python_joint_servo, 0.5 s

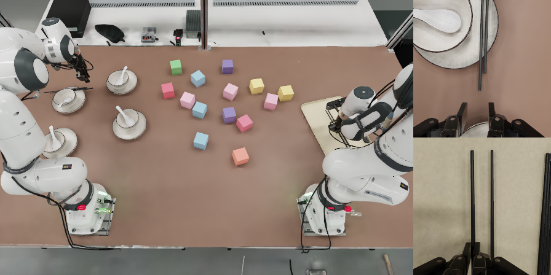R joints -30 8 0 -158 -57 170 13, 351 -693 36, 5 -20 -98, 24 -95 20, 6. L joints 8 26 2 -108 0 136 -91, 629 643 117, 1 2 -100, 98 18 2, 29. Camera -242 -7 1119, 45 0 -89, 0 -100 0
right.servo_j([-0.526, 0.135, 0.000, -2.756, -1.001, 2.965, 0.219])
right.gripper.move(0.006)
left.servo_j([0.137, 0.451, 0.029, -1.884, 0.007, 2.371, -1.587])
left.gripper.move(0.029)

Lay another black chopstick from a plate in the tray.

right.servo_j([-0.500, 0.205, -0.023, -2.696, -1.066, 2.978, 0.279])
right.gripper.move(0.000)
left.servo_j([0.156, 0.480, 0.018, -1.856, -0.007, 2.359, -1.543])
left.gripper.move(0.030)
